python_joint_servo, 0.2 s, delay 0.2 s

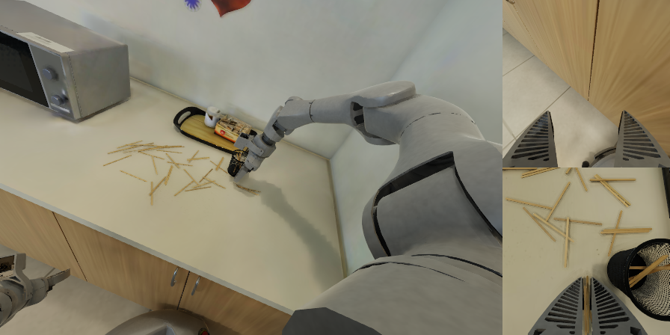R joints 55 -57 -142 -72 64 -28 39, 558 -429 42, 15 15 -98, 73 -68 1, 12. L joints 67 1 0 -102 -1 54 -1, 455 224 -176, 53 -2 -85, -2 -100 1, 119. Base. Head -33 45. Camera 60 -10 641, 57 -54 -62, -45 -84 32
right.servo_j([0.954, -0.996, -2.481, -1.265, 1.121, -0.495, 0.678])
right.gripper.move(0.012)
left.servo_j([1.166, 0.018, 0.006, -1.788, -0.013, 0.936, -0.020])
left.gripper.move(0.119)
base.move(0.000, 0.000, 0.000)
head.move(-0.583, 0.790)

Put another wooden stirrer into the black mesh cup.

right.servo_j([0.934, -0.986, -2.478, -1.247, 1.121, -0.484, 0.682])
base.move(0.000, 0.000, -0.001)
head.move(-0.583, 0.788)
